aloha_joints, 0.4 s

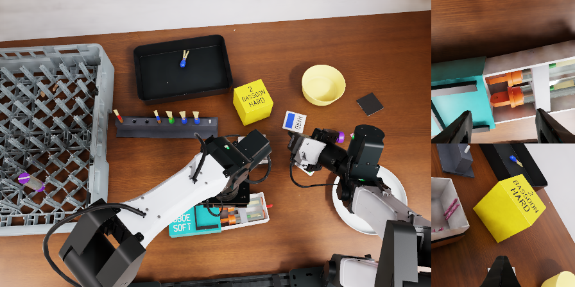R joints -12 81 23 24 -45 -68, 338 -193 112, 71 59 -39, 67 -39 63, 0. L joints -51 105 79 -65 3 -47, 196 -15 95, -7 -2 -100, -9 -100 2, 47. Camera 21 11 915, 36 -2 -93, -8 -100 -1
[-0.889, 1.831, 1.377, -1.139, 0.050, -0.813, 0.50, -0.204, 1.419, 0.403, 0.419, -0.793, -1.188, 0.00]

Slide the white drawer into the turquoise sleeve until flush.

[-0.750, 1.721, 1.261, -1.108, 0.178, -0.434, 0.50, -0.148, 1.389, 0.467, 0.258, -0.724, -0.856, 0.00]
